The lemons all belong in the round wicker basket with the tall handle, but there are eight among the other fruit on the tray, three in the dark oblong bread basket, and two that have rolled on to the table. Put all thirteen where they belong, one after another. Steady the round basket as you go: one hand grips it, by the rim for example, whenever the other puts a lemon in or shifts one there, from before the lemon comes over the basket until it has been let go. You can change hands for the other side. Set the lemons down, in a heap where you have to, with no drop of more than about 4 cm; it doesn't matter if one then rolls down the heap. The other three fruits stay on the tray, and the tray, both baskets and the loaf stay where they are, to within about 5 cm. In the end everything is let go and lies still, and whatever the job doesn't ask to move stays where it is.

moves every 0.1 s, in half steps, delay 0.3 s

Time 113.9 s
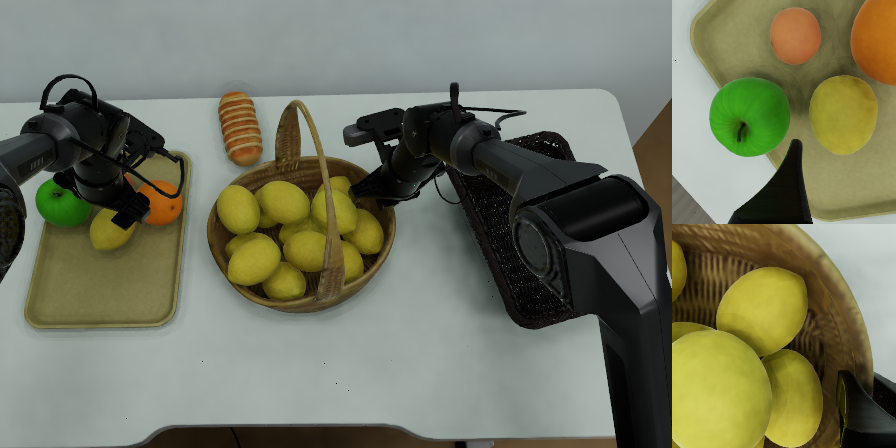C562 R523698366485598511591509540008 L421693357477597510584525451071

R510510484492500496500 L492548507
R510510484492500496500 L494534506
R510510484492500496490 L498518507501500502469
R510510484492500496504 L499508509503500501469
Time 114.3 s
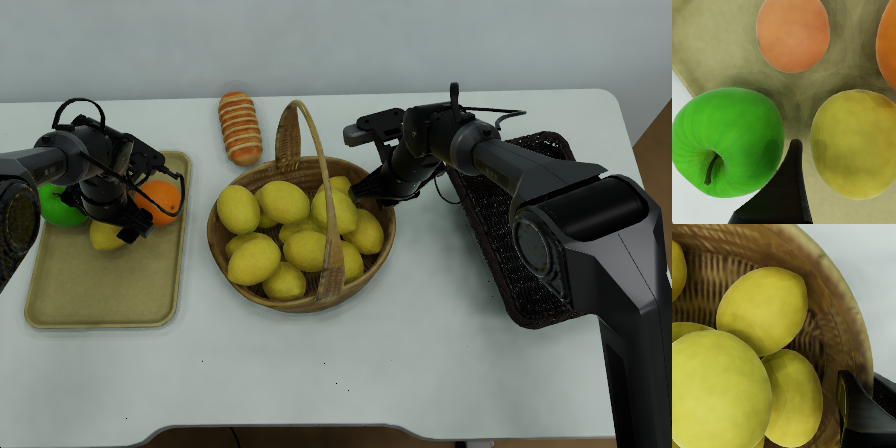C562 R523698366485598511591509540008 L419705357478597509585524452071

R512510484492500496500 L500502508502500499482
R510510484492500496500 L500500508502500499485
R510510484492498496500 L502500508502500499485
R512510484492500496500 L502500508502500499485
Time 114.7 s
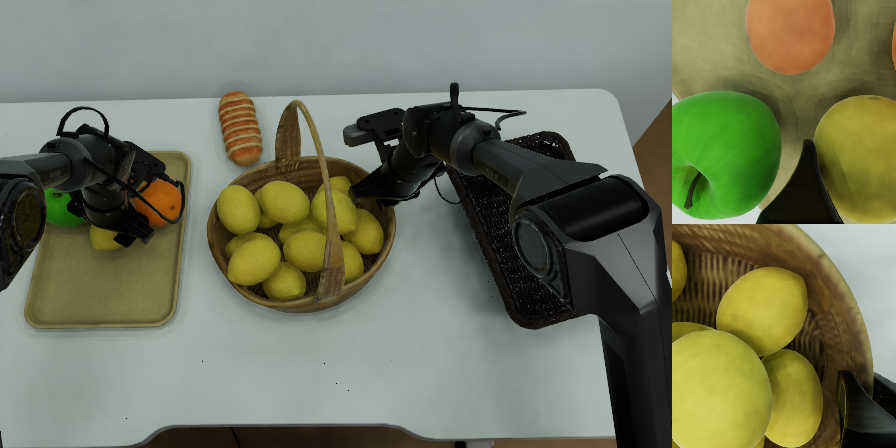C562 R523698366485598511591509540008 L418706357477597509585524453056

R512510484492500496500 L502500508
R510510484492500496490 L502500506
R510510484492498496492
R512510484492500496504
R512510484492500496500
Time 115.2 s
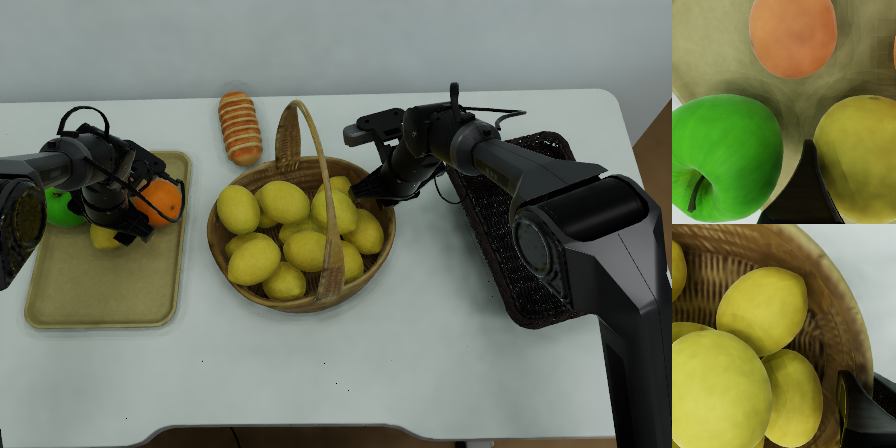C562 R523698366485598511591509540008 L418706358477597510585525453055

R510510484492500496500 L503482497
R510510484492498496500 L505462496
R512510484492500496500 L515424487501492497490
R512510484492500496500 L524388478503486495490
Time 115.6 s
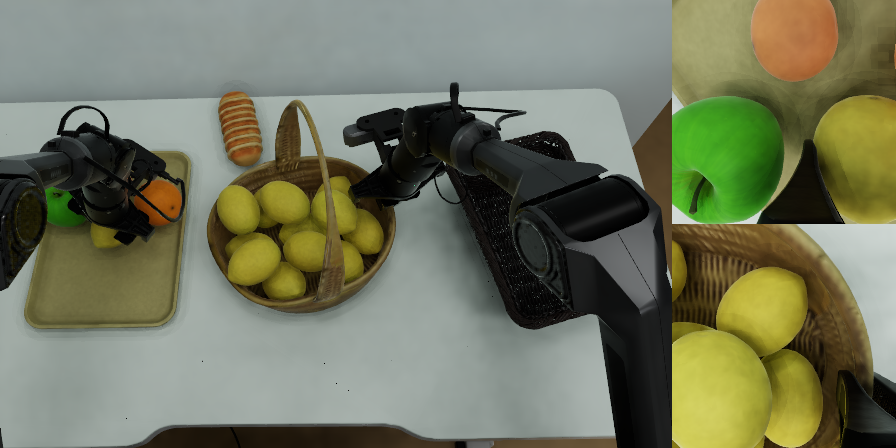C562 R523698366485598511591509540008 L418706358477597510585525453055

R512510484492500496500 L558376459504466486490
R510510484492498496500 L589382445504448478490
R510510484492498496500 L624402442503434470490
R512510484492500496500 L644418444502430466490
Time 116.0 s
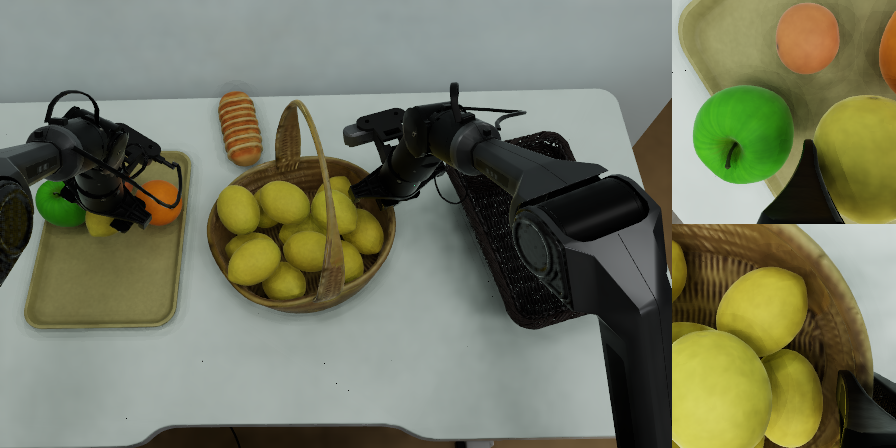C562 R523698366485598511591509540008 L421692358479597513588525460055

R512510484492500496500 L658432455500430466490
R512510484492500496500 L663438465498432467490
R512510484492500496500 L667450479496432468490
R512510484492500496500 L668458489496432466490
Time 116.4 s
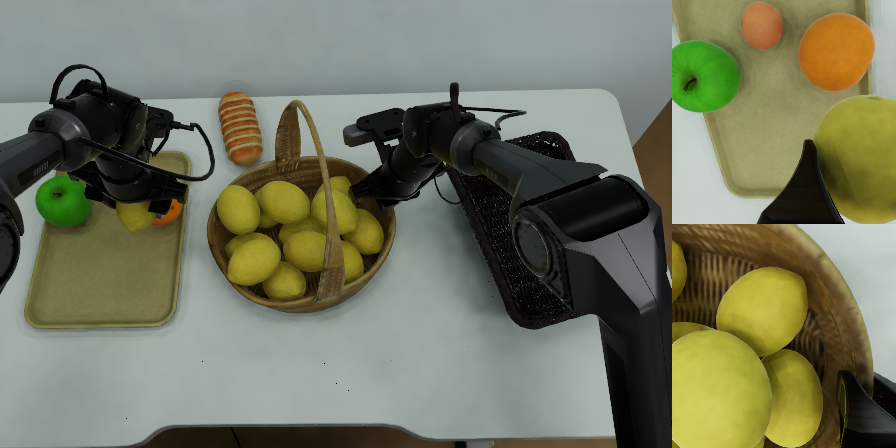C562 R523698366485598511591509540008 L442679351490599511599510495055

R512510484492500496500 L645494494492440469490
R512510484492500496500 L622528495490448474490
R510510484492500496500 L576550495491466484490
R510510484492498496500 L545554496493478490490
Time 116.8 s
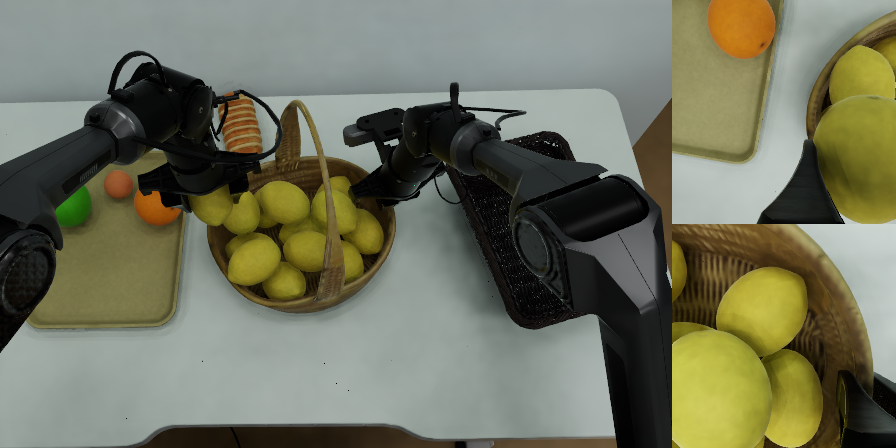C562 R523698366485598511591509540008 L468673351504599511595493531055

R512510484492500496500 L523540501498490494490
R512510484492500496500 L513528500501496496490
R512510484492498496500 L510514497499498498516
R512510484492500496500 L506508494499498498516
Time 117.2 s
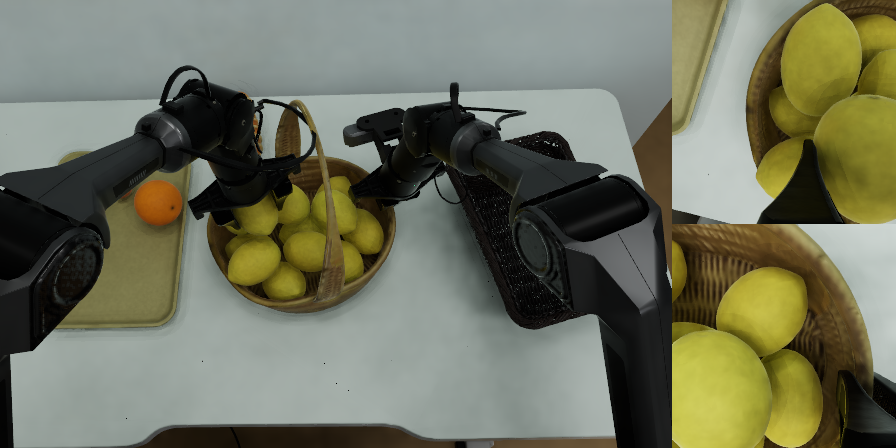C562 R523698366485598511591509540008 L477682351509599507588489546055

R512510484492500496500 L505506490497498499512
R512510484492500496500 L503504491
R510510484492498496500 L505502488
R512510484492500496500 L505502488
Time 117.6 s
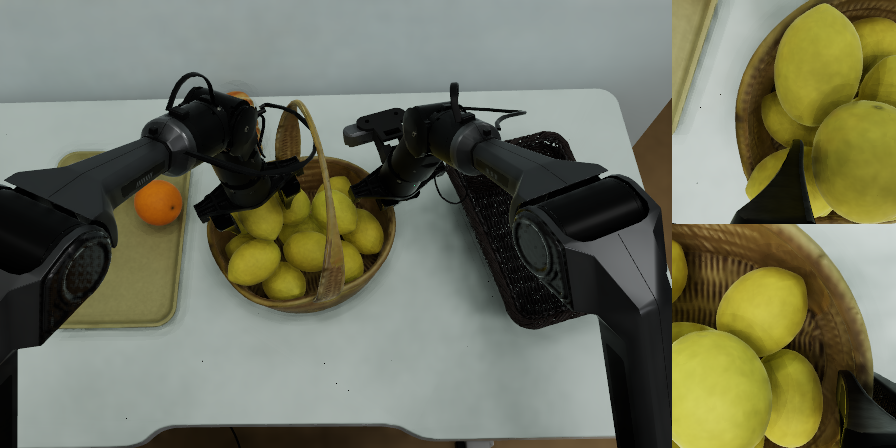C562 R523698366485598511591509540008 L477683352509599509588488546070

R512510484492500496500 L503502489
R510510484492500496500 L503502489
R512510484492500496490 L503502491
R512510484492500496504 L504500492
R510510484492500496500 L503498495
R510510484492498496500
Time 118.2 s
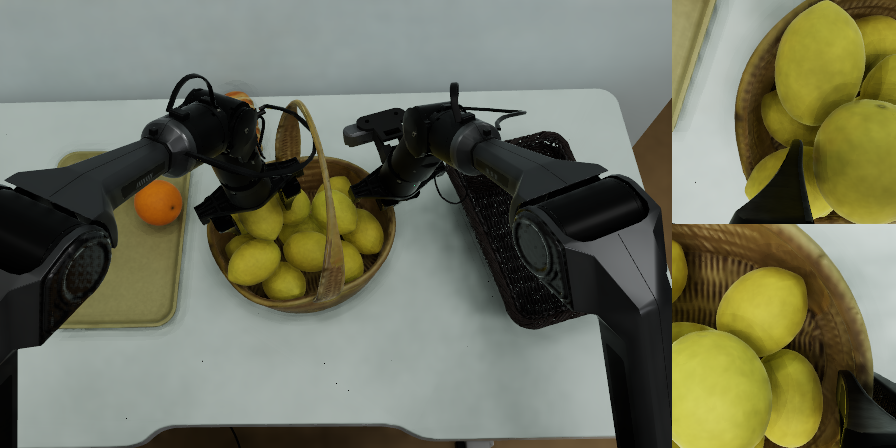C562 R523698366485598511591509540008 L478684351509599508588488547070

R512510484492500496500
R512510484492500496500
R512510484492500496500 L501496502
R510510484492498496500
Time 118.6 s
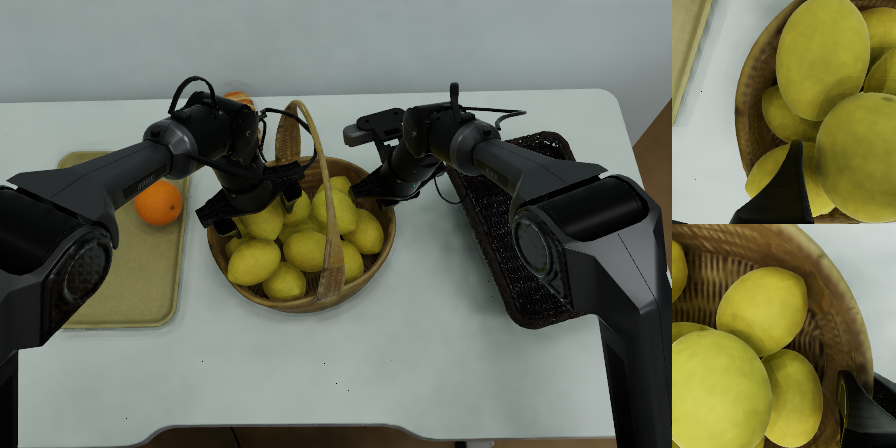C562 R523698366485598511591509540008 L478684350509599507588488547070

R512510484492500496500
R512510484492500496490
R510510484492498496492
R512510484492500496504 L498482501
R512510484492500496500 L497466499
R512510484492500496500 L484438490503502495500
R512510484492500496500 L472418484503502491500
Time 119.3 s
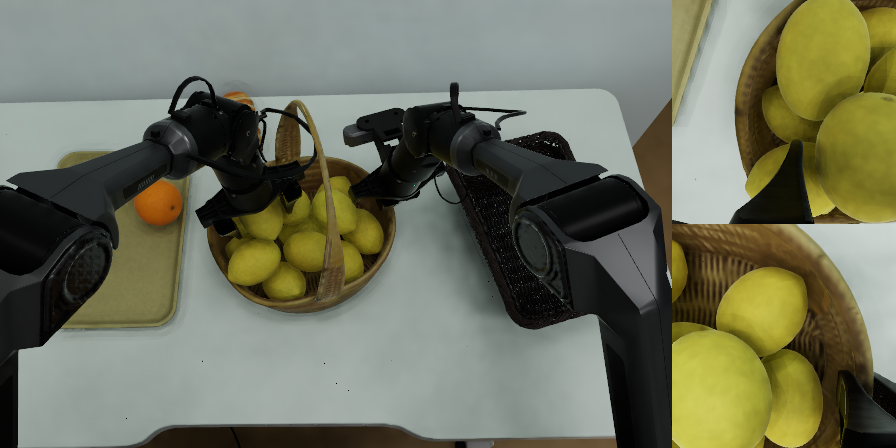C562 R523698366485598511591509540008 L478683350510599508588488547070

R510510484492500496500 L439424460503502489500
R510510484492500496500 L408442441500502492500
R512510484492500496500 L382470420493502504500
R510510484492498496500 L374486412488502514500
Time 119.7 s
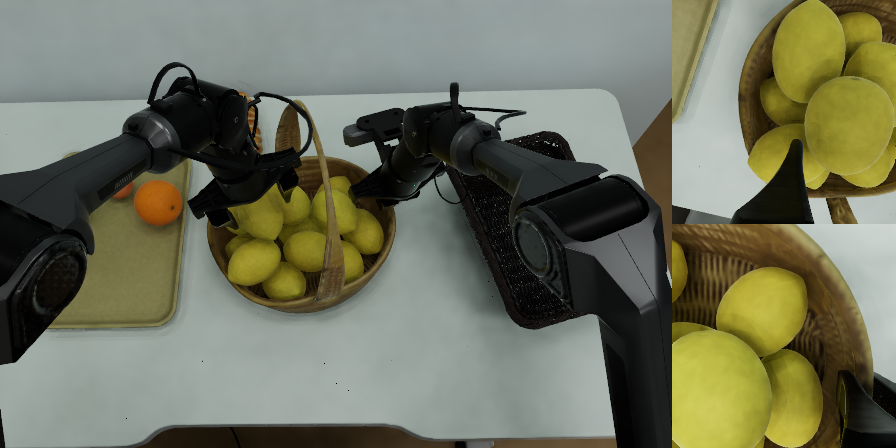C562 R523698366485598511591509540008 L476672348515598511587482546070

R510510484492500496500 L381496414484502524500
R512510484492500496500 L386502417481502531500
R512510484492500496500 L408506435484504528500
R510510484492500496500 L427506449489502518500
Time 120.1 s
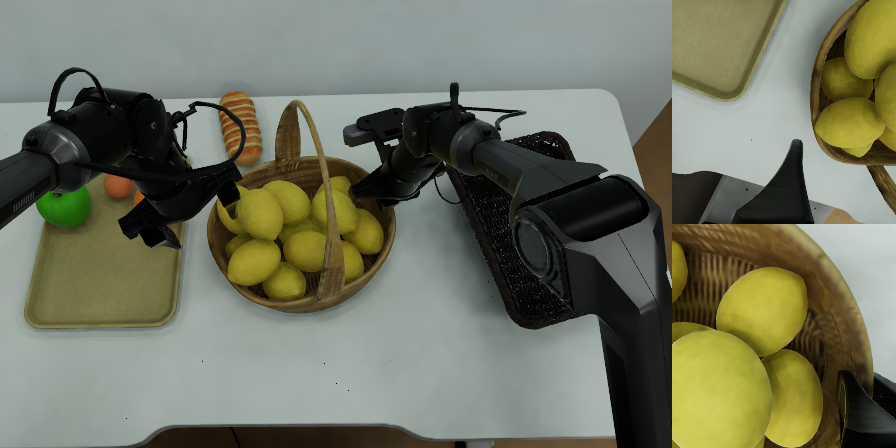C562 R523698366485598511591509540008 L455667333510599505587489548070

R512510484492500496500 L456504472495500510500
R512510484492498496500 L472502486495500506500
R512510484492498496500 L484502495
R510510484492500496500 L486502496
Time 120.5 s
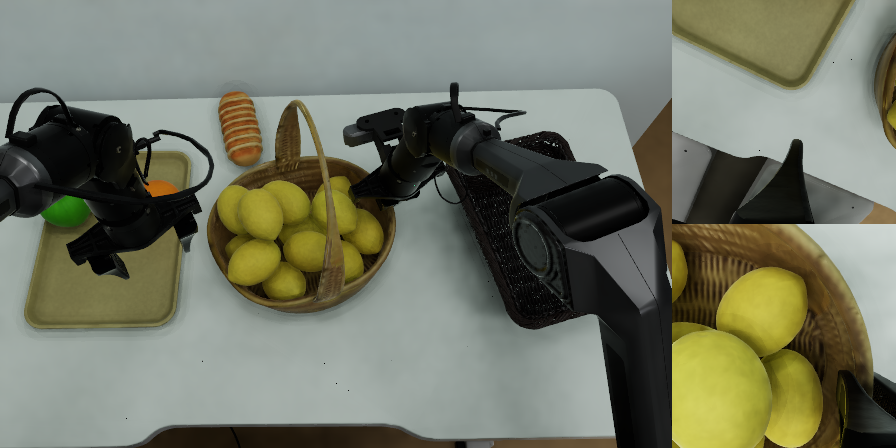C562 R523698366485598511591509540008 L447667326502600500588499548070

R512510484492500496500 L488502495
R512510484492500496500 L488502495
R510510484492498496500 L491502497
R510510484492498496500 L493502498
R512510484492500496500 L496502499
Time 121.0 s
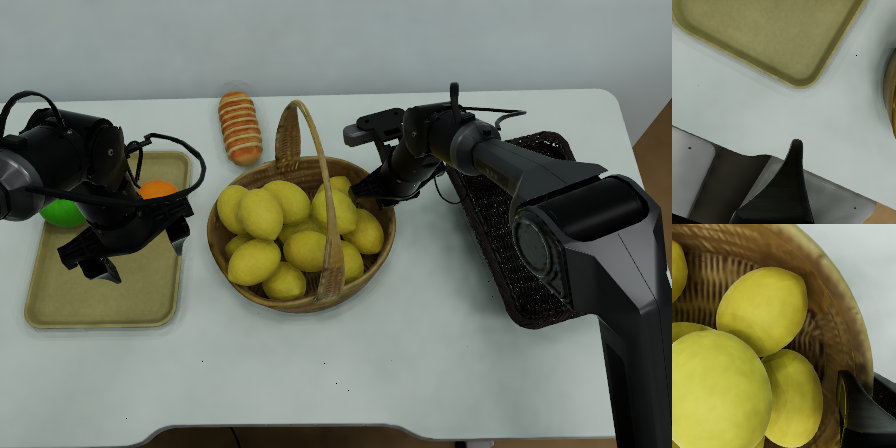C562 R523698366485598511591509540008 L446667326501600499588500548070

R512510484492500496500
R512510484492500496500
R512510484492498496500
R506506492497500499521
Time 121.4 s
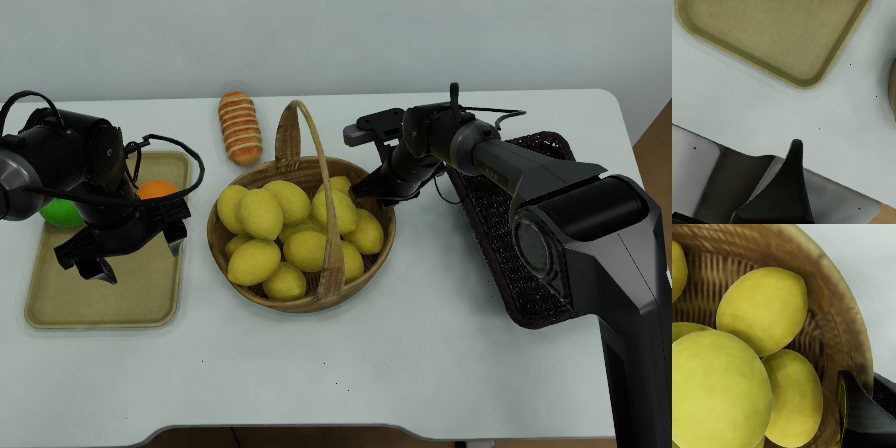C562 R523698366485598511591509540008 L445667325500600498588501548070

R503500501500500500521
R503478501498504501513
R499444504499508504500
R505402496499510504500
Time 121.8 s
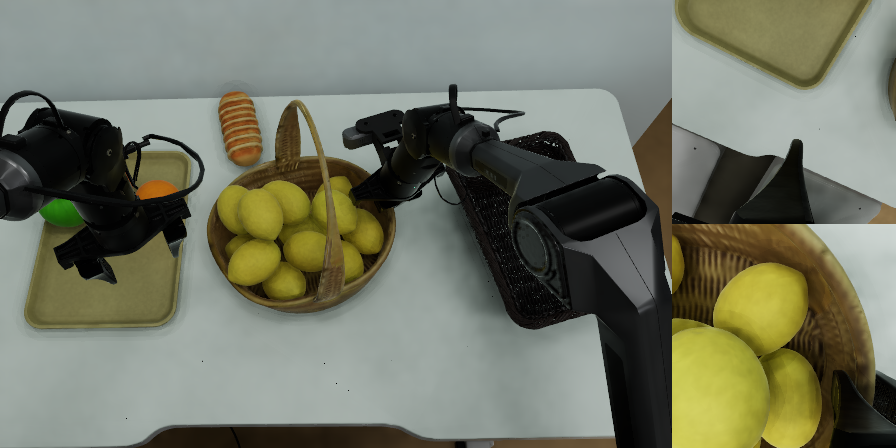C562 R524702365487599510590507544027 L445667325500600498588501547070

R512368484499510503500
R527362445492512496513
R543376405487514492513
R554402366479514486533
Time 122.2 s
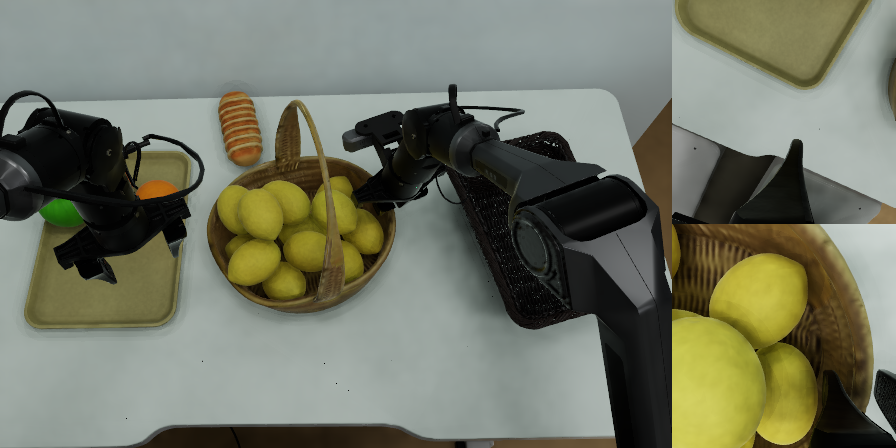C562 R524691365488599511589506546030 L445667325500600498588501548070

R558416345476512484527
R554424347479512486517
R552430352482512491500
R539442385488514495500
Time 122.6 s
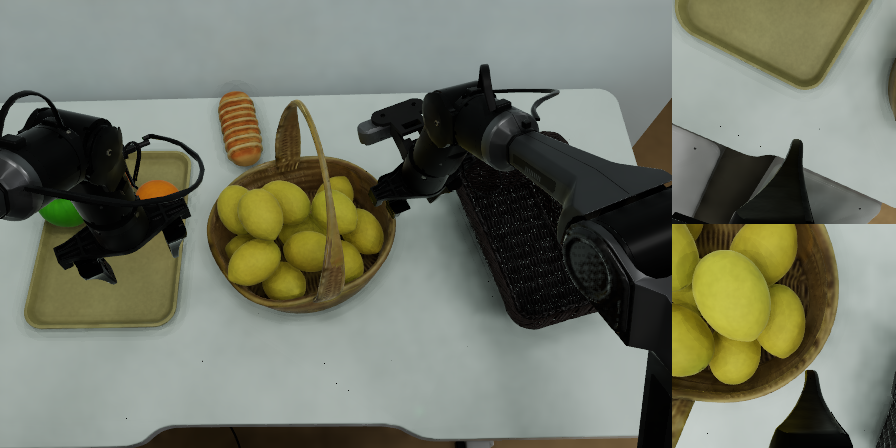C562 R532679350495600506589502545065 L445667325500600498588501548070

R531452413493514498500
R517464447496514499500
R509472468496514501500
R504476478496514501500
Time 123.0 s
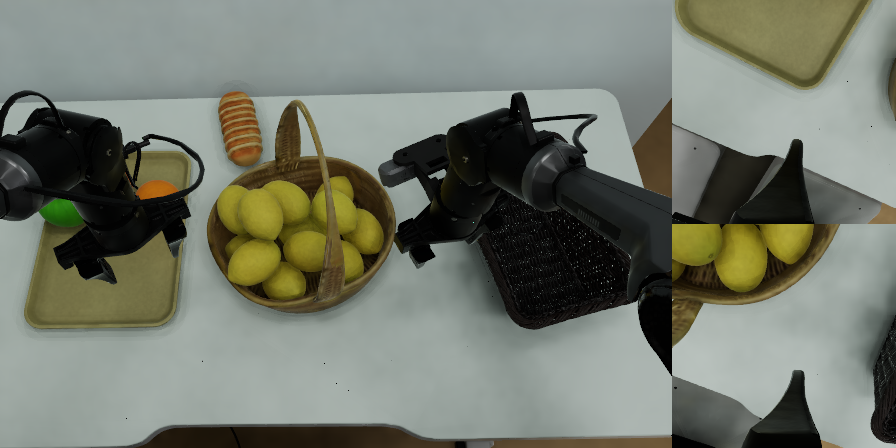C562 R538672332500600500589500545068 L445667325500600498588501548070

R502478480496512501500
R502480480496512501500
R503480482497512503500
R502484485497510503500
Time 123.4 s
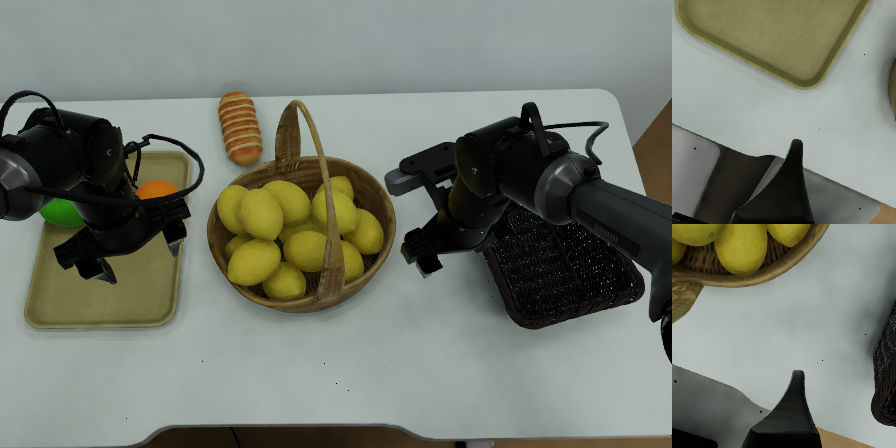C562 R539670330501600500590499544068 L445667325500600498588501548070

R501490489497508503500
R500496494498506501500
hold
hold
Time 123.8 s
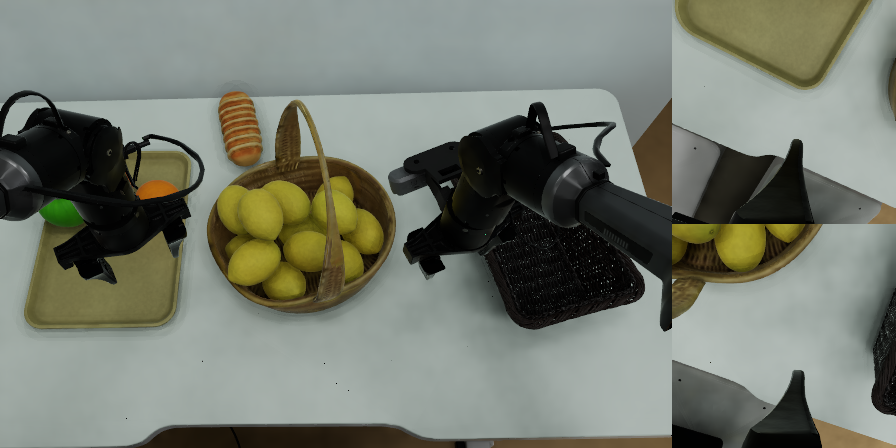C562 R540668328501600499591500541068 L445667325500600498588501548070

hold
hold
hold
hold
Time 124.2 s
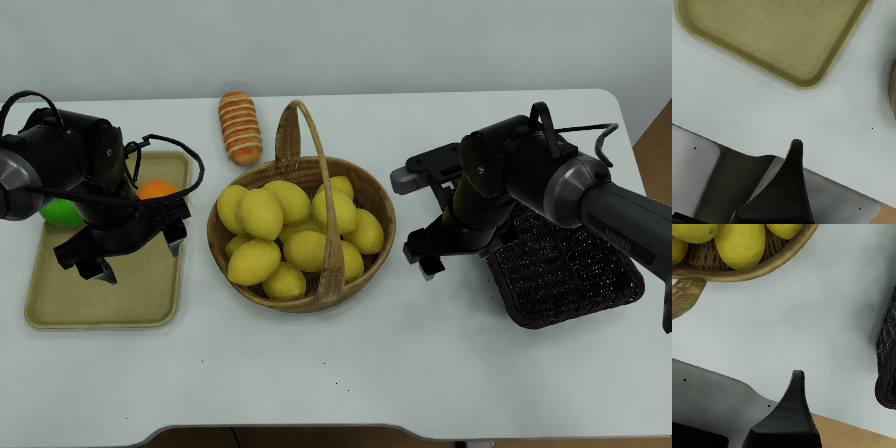C562 R540668328501600499592500540068 L445667325500600498588501548070

hold
hold
hold
hold
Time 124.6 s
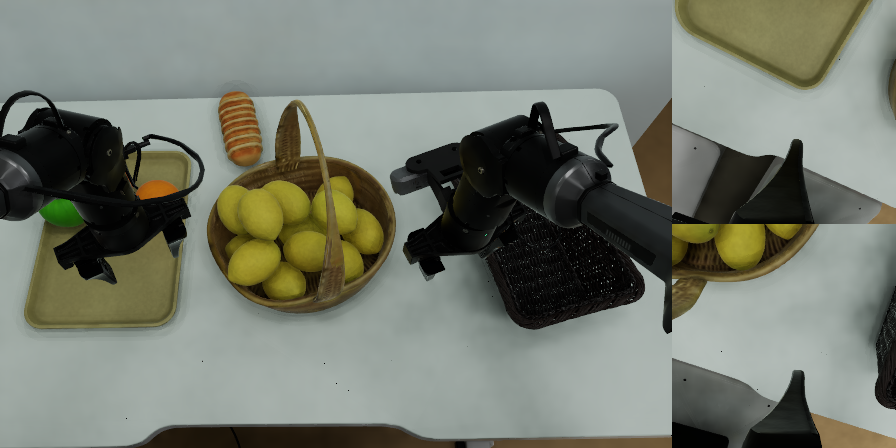C562 R540668328501600499592500540068 L445667325500600498588501548070

hold
hold
hold
hold
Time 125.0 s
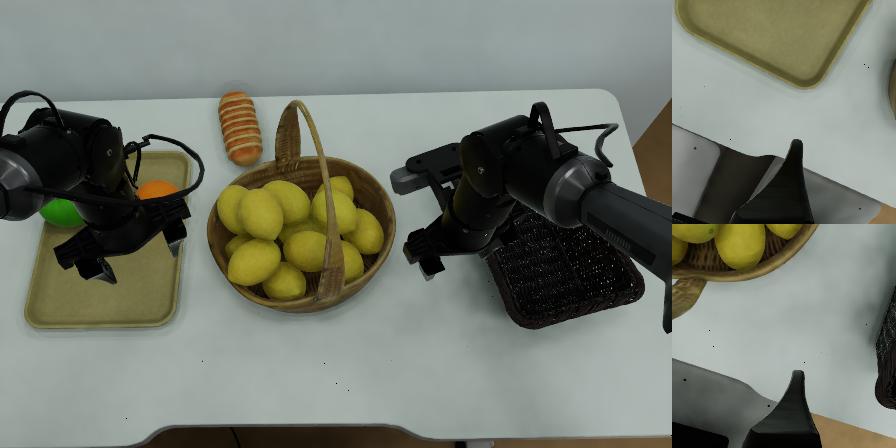C562 R540668328501600499592500540068 L445667325500600498588501548070

done
